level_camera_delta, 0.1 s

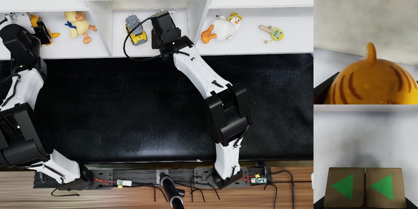R 38 761 470, -5 73 69, 100 2 5, 49. L -425 690 470, -26 30 92, 97 4 26, 59. Camera 880, 1 97 25, 100 -1 0

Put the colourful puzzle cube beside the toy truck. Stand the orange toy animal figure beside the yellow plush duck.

R504505506501504498473 L500500500500500500482
